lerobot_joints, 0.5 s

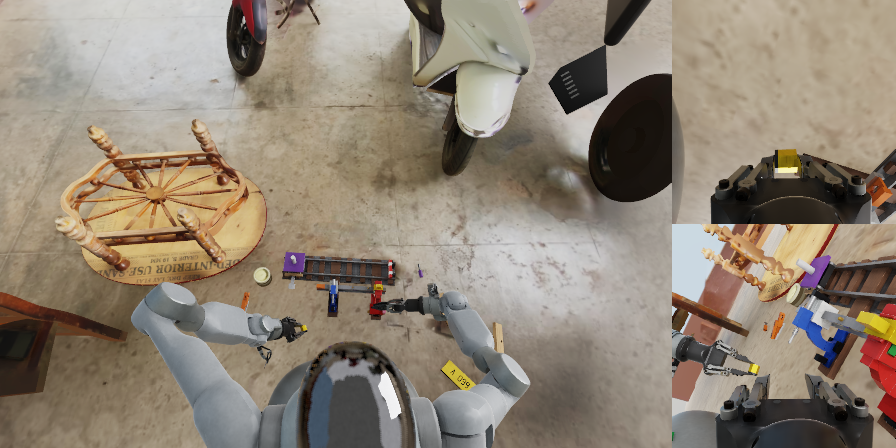R joints -38 52 -17 52 52 -26 -71, 399 -123 181, 6 95 -31, 46 -30 -84, 39. L joints -21 -45 122 -99 114 2 8, 320 163 128, 18 -44 -88, 93 37 0, 24. Camera 46 17 1541, 47 1 -88, 0 -100 -1
{"right_j1.pos": -37.5, "right_j2.pos": 51.8, "right_j3.pos": -17.2, "right_j4.pos": 51.6, "right_j5.pos": 52.0, "right_j6.pos": -26.4, "right_j7.pos": -71.3, "right_grip.pos": 41, "left_j1.pos": -21.0, "left_j2.pos": -45.1, "left_j3.pos": 121.8, "left_j4.pos": -99.3, "left_j5.pos": 114.4, "left_j6.pos": 2.2, "left_j7.pos": 8.1, "left_grip.pos": 25}

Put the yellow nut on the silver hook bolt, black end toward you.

{"right_j1.pos": -41.3, "right_j2.pos": 52.2, "right_j3.pos": -17.9, "right_j4.pos": 49.8, "right_j5.pos": 60.2, "right_j6.pos": -28.5, "right_j7.pos": -72.1, "right_grip.pos": 41, "left_j1.pos": -17.5, "left_j2.pos": -48.7, "left_j3.pos": 117.6, "left_j4.pos": -98.3, "left_j5.pos": 115.1, "left_j6.pos": 7.0, "left_j7.pos": 10.5, "left_grip.pos": 0}
